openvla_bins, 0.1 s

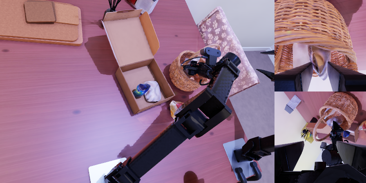R 513 -124 842, -93 -21 29, -20 98 8, 67. L 239 -107 909, -35 -26 90, -92 -10 -39, 25. Camera 743, 36 -41 -84

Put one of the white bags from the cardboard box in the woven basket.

128 128 128 128 128 128 192 127 129 130 129 125 128 0
